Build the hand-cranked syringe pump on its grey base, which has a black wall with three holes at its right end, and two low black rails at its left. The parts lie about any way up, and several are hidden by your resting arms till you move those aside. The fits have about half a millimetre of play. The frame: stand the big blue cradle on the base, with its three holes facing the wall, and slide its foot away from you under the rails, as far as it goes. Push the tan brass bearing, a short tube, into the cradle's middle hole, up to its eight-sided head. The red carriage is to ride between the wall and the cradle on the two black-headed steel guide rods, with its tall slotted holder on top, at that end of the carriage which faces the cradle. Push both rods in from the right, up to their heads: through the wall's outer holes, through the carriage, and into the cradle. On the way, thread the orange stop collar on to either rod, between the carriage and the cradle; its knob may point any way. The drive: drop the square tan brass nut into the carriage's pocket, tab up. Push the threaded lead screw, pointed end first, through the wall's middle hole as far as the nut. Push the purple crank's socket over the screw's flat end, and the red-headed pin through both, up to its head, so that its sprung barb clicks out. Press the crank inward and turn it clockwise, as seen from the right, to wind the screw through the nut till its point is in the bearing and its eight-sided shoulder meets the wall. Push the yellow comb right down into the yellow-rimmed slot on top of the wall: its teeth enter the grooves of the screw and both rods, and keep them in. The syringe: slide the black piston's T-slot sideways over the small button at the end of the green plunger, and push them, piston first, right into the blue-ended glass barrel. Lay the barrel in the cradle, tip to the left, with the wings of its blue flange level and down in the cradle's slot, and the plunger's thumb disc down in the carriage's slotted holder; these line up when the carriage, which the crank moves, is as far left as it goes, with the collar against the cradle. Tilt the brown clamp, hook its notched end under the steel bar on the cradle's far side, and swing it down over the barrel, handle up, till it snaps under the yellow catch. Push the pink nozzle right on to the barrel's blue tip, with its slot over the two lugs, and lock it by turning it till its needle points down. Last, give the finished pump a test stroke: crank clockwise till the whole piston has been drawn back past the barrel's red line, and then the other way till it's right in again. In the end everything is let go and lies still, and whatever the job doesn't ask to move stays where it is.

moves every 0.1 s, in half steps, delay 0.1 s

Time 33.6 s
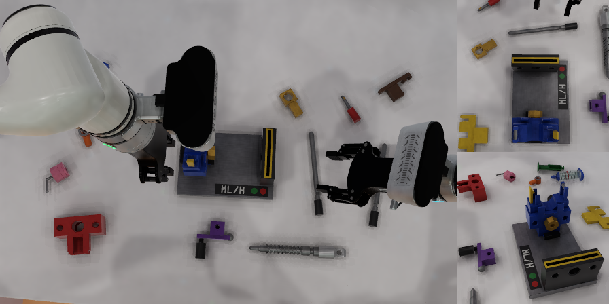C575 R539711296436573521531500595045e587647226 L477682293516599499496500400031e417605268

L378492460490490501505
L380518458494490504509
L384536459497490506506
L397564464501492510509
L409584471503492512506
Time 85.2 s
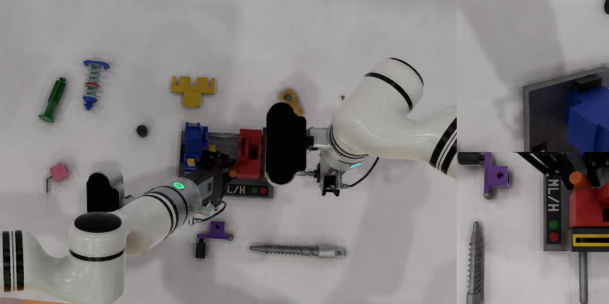C575 R539718296500600500506500600012e578617263 L503717299542580544505449586017e420632256

hold
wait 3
R492500501500500502490
R486500501
R480500502
R478498502
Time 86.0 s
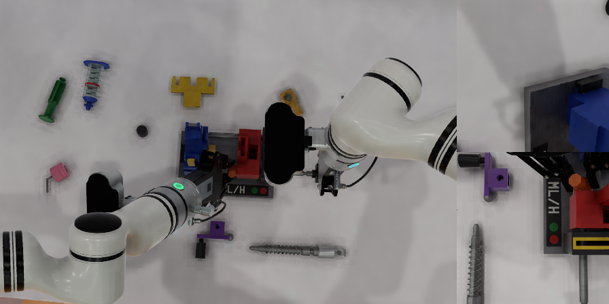C575 R538718296499600500506500600012e577617264 L503718299541580544505450586017e420632256

R478498502
R474500502 Le495510488
R468500503500500502504 Le495512486
R462500501
R458498501500498506506 L504500498500500498509
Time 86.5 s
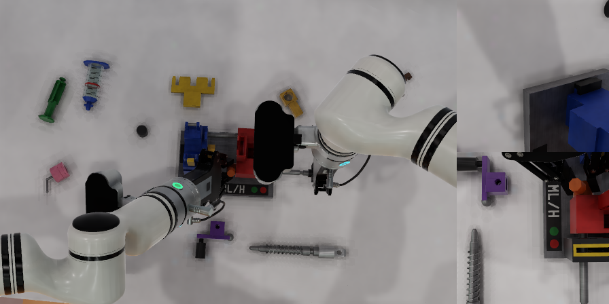C575 R537718296503600499507501600012e573617264 L503718300541580544505449586017e419634254

R454498502501498508500 L504500498
R448498500501498510500 L506500498
R466500499 L506498498
R478500500
R476500500
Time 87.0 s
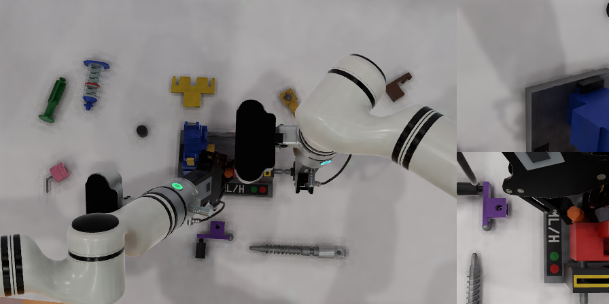C575 R530718297500600500506500600012e569617265 L503718299541579544505449586017e419634254

R482500497 Le497508488
R484500497 Le497510488
R484498499
R484498499
R484500499
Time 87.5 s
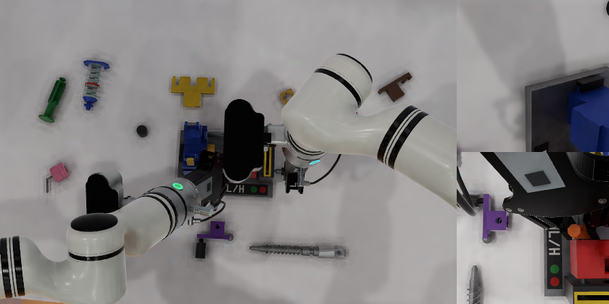C575 R526718297499600500506500600012e566618265 L503718299542579544505449586017e419635253

R484500499
R484500499
R490500499
R494498498 Le499508490
R496498498 Le499506492
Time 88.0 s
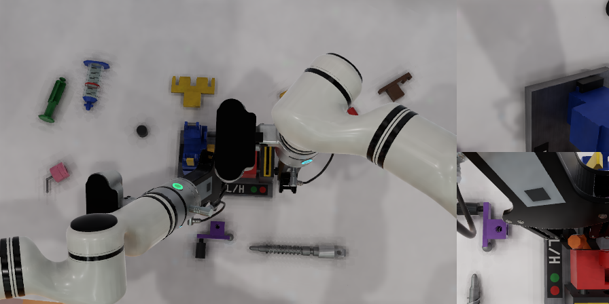C575 R524718297499600500506500600012e564618265 L503718299542579544505449586017e419635253

R496500498
R496500498
R496500498
R496500498
R496500498
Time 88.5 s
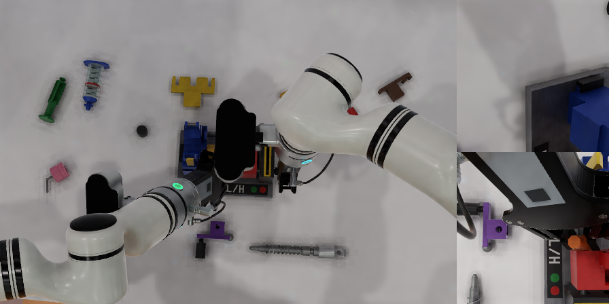C575 R524718297499600500506500600012e564618265 L503718299542579544505449586017e419636252

hold
hold
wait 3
R500500500500500500514 L500500500498500500514
R500500500500500500508 L500500500498500500508
L498500502500500500505
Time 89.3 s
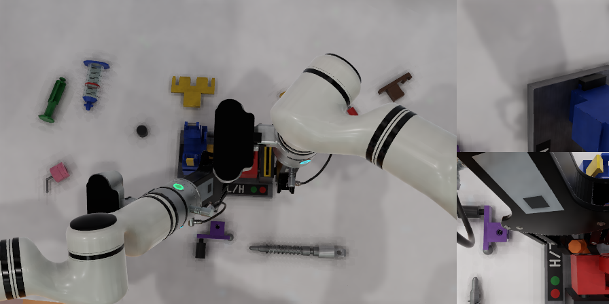C575 R523718297498600500506500600021e564618265 L504718299542580543505450587026e419636252

R504500502 L494500504
R504500502 L494502502
L496502502
R504478502 L493484491
R504454502 L488466481
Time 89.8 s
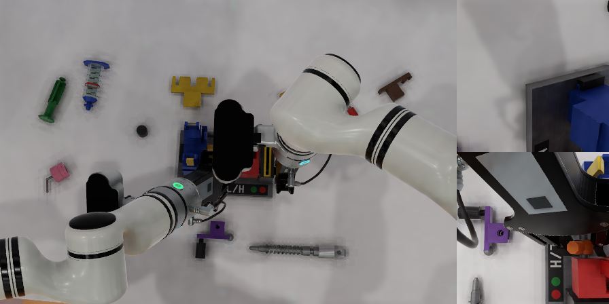C575 R523716297499600499506501600020e568617265 L503716298542579544505450586026e418634253

R517434509515516511500 L489442483500506504500
R533428511528530520500 L489428489501512508500
R560450519539542533500 L498404502503522512500
R560472523546548542500 L500394506503530516500
R563494515540548549500 L505386512504544522500
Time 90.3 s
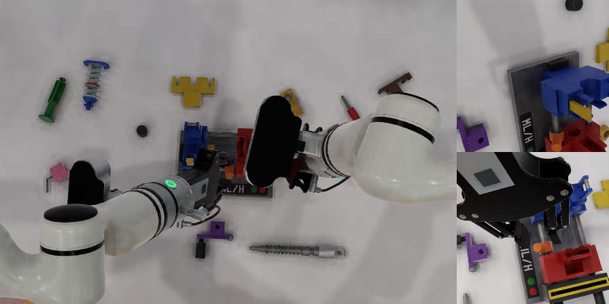C575 R529702299479594528536481591020e592616252 L503696295543582537522450584026e416619261

R559504513539546555500 L505388510504556526500
R559518509535546559508 L511396513504562522500e517362535
R554528502531542564508 L511410513502562520500e519396516
R548552500525534560510 L513438507499564516500
R542568501521526554506 L514458505499568514500
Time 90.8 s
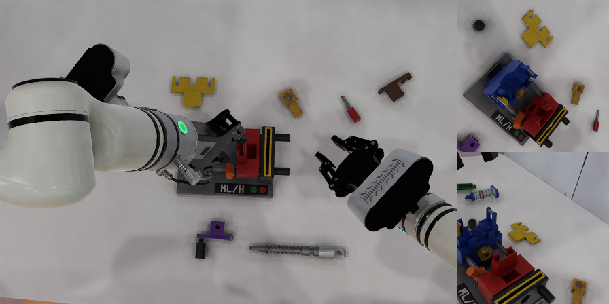C575 R542708303455560566576488564029e610632216 L505673298540590515575458551026e421592272

R524560500515516541500 L512480501497570510500
R512544503512510529500 L518486497497574506500
R498518504507502515500 L518508495494568504500
R492502501504498506500 L522520494496564502500
R492494503 L513518491496536500500
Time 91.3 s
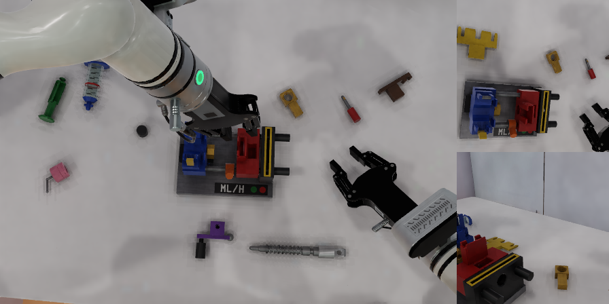C575 R547717304449543574582500557032e603640211 L507672300536593491593464494026e432591276

L509504489496508500500
L502500496
hold
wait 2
R488506519
R473510538
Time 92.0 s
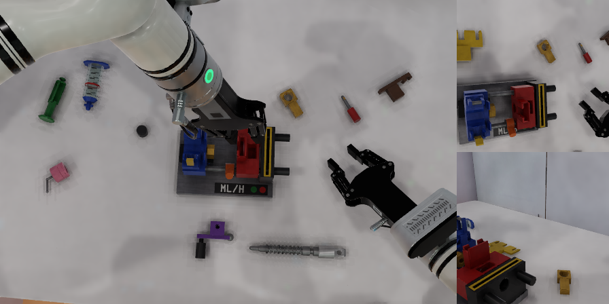C575 R546719305449544574582500557032e601641214 L509672299535593488593464491026e437593276

R453510564500500500494
R444514577500500500494
R447514569500500502495
R454516554
R467514541
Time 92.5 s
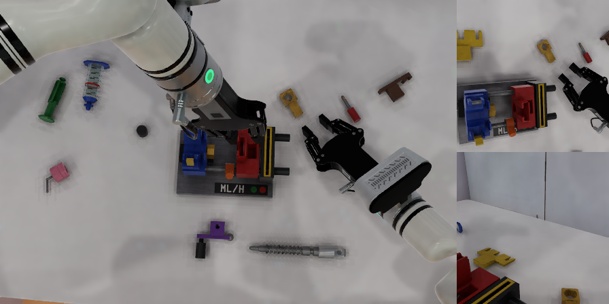C575 R537723319450544574583500556026e592645225 L509672299535593488593464491026e437593276

R471510533
R476510528
R476508524
R481502514502498500480
R490498505500498500480
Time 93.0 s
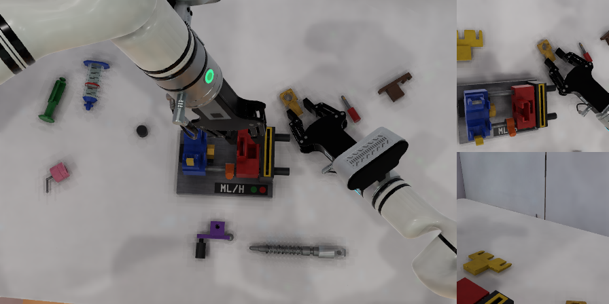C575 R531726326449543574583500556017e581647233 L509673299535593488593464491026e437593276

R500500502500500500489
R502498502500500500493
R500498502500500500493
R500500502500500500493
R502500500
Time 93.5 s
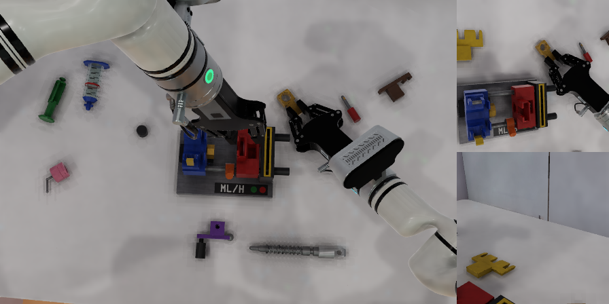C575 R531726327449544574582500557014e581647234 L509673299535593488593464491026e437593276

hold
hold
R506502502
R504502502
hold
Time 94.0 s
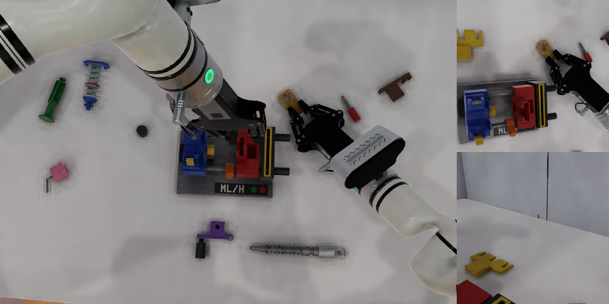C575 R531726327449544574583500556014e581647234 L509673299535593488593464491026e437593276

hold
R496498498
hold
hold
R506502502
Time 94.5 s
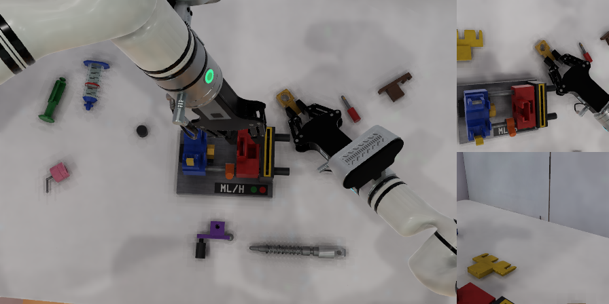C575 R530726327449544574582500557014e581647234 L509673299535593488593464491026e437593276

R504502502
hold
hold
hold
hold
hold
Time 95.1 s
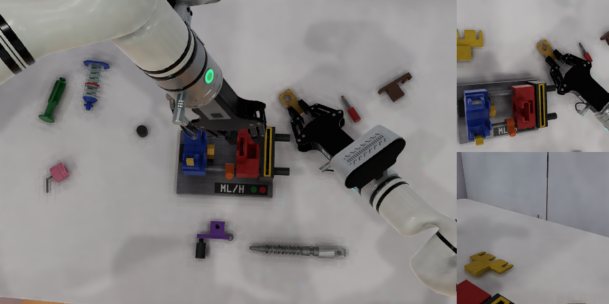C575 R531726327449544574582500557014e582647233 L509673299535593488593464491026e437593276

hold
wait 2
R500476498
R500452498
R514426495
R517412489496504498490
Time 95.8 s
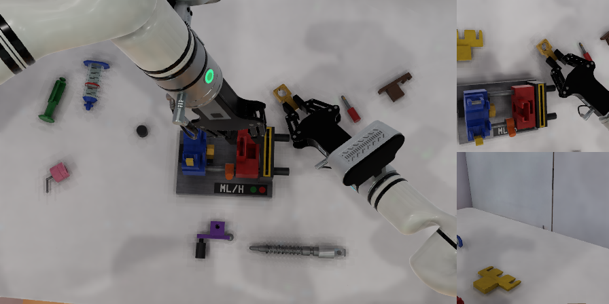C575 R528716326448543574582501557014e590643231 L509673299535593488593464492026e437593276

R510424479471512518490
R506448471447522534490
R498470474437526539490
R488480477435530541490
R488490477431534538490
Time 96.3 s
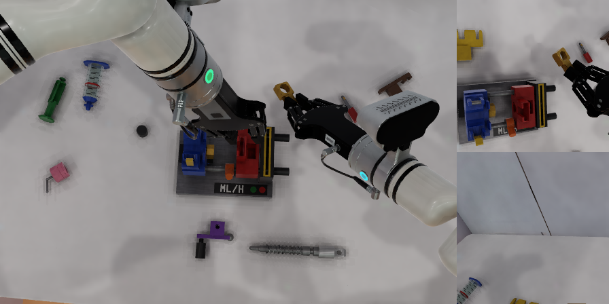C575 R526702321446555564584543534014e603633231 L509673299535593488593464492026e437593276

R484488479433534536490
R484492479432538532490e497470538
R482492479432542530490e488490525
R473496470428544530490
R476496472430544526490
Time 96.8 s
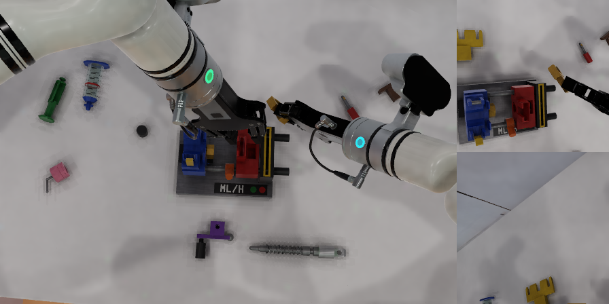C575 R521700314445573541561568460014e603623244 L509673299535593488593464492026e437593276

R478492478431548520490
R476494474431548516490
R474492474433548512490
R474492474433552510490
R474496474434552503490
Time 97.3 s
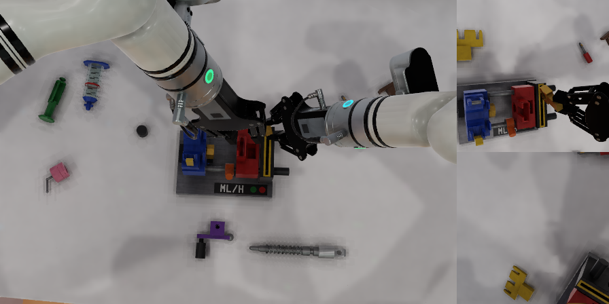C575 R516699308448584517518530406014e594619254 L509673299535593488593464492026e437593276

R476504474436552501490
R480520482460530501490e451512520
R489538489484510499490
R497530490494502498490
R500510494
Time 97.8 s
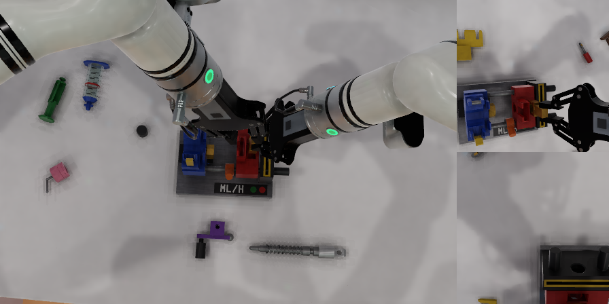C575 R513704305450587503494500400014e584619260 L509673299535593488593464492026e437593276

hold
hold
hold
R498504498
R498510498
R498514498
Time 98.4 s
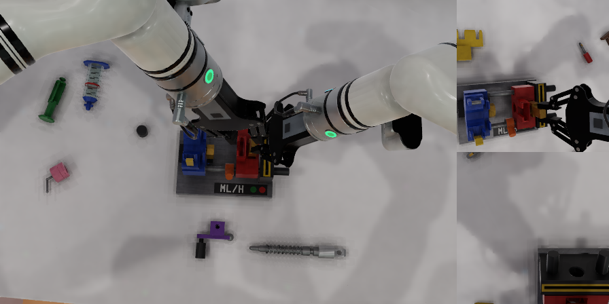C575 R513705305450587503494500400014e583620260 L509673299535593488593464492026e437593276

R500516498
R502512498
R502512498
R502514500
R502512500
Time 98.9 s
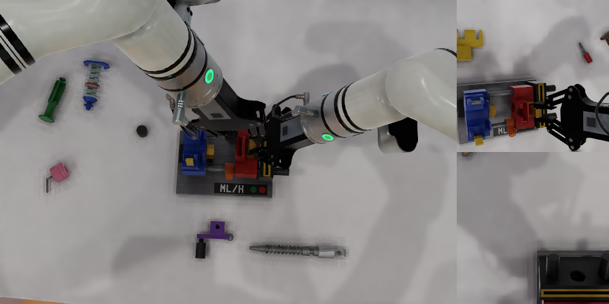C575 R513708305450586503494500400014e582621259 L509673299535593488593464492026e437593276

R502512500
R502516500
R502514498
R502512498
R502514500
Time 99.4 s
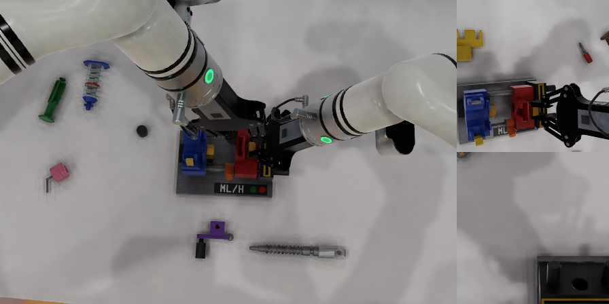C575 R513710305450586503494500400014e581623259 L509673299535593488593464492026e437593276

R502514500
R502508498
hold
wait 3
R502502500500500498514
R502502500500500498508
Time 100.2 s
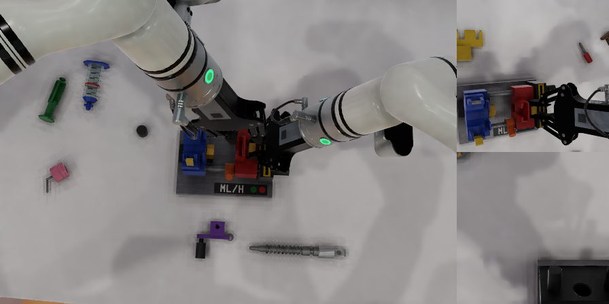C575 R513712305450586503494500400015e581624259 L509673299535593488593464492026e437593276

R502500500500500498506
hold
hold
hold
R500480502 L499516488501512490500
R500460502 L496534476502526480500
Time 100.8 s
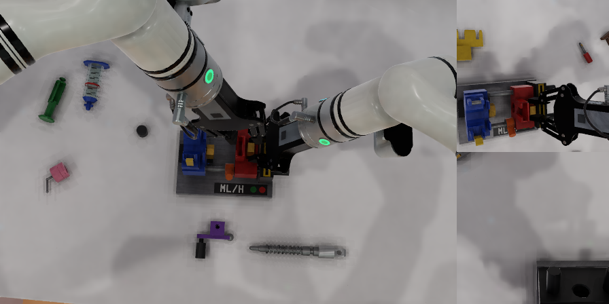C575 R513711304451587502494499400022e582622259 L509673298537592487591461487026e434597275

R505456492502500498500 L491558461507538465500
R512462479500500494500 L492572450510546455500
R528476452499500488505 L487580445512544453500
R536484431501500482505 L491578445514542451500
R543486412500500478508 L494562454513532459500
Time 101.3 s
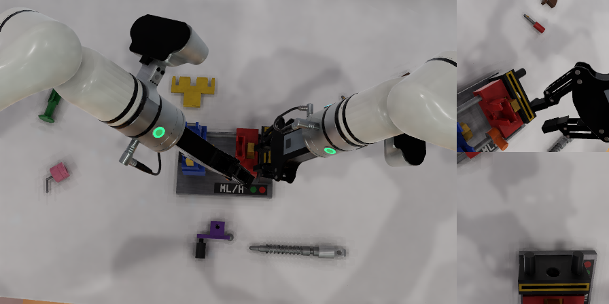C575 R516702294457590502494499400025e589616259 L506691287561575477556437446026e422615268

R547484408500500476506 L497548460508522469500
R547484410500500476508 L502520480505510482500
R545484414500500476505 L501506492
R535486433501500482505e506494498 L504496502
R526490452501498486500e502504498
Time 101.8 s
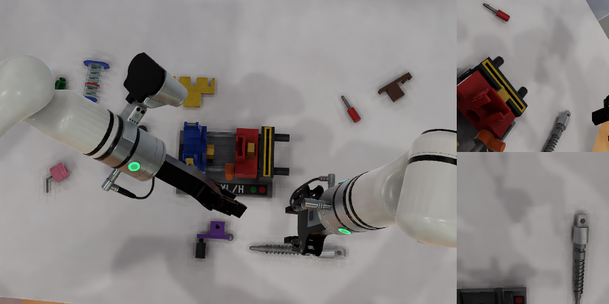C575 R526698271476597501493499400035e596609257 L505697281569568473542433439026e420626261

R512496477501500492500
R499500492
hold
hold
hold
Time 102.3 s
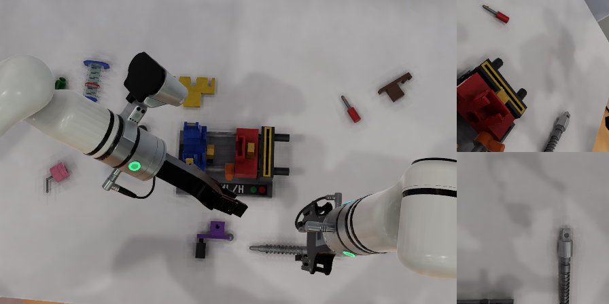C575 R528698268479598502493500400036e596610257 L506697282569567473542433439026e420626261

hold
R510518497
R522536496
R536558495
R542570497
R548576494498502502494
R546576494498502502494
